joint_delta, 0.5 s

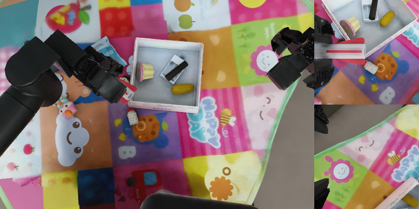R joints -64 -69 72 -109 14 5 82, 427 -318 193, 2 -1 -100, 83 56 1, 82. L joints -52 42 -62 -90 -22 -7 -77, 465 135 119, 1 -25 -97, -68 71 -19, 26. Camera 160 43 1133, 22 -2 -98, -10 -99 0

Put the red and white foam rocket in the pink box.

L511272539551453895515474
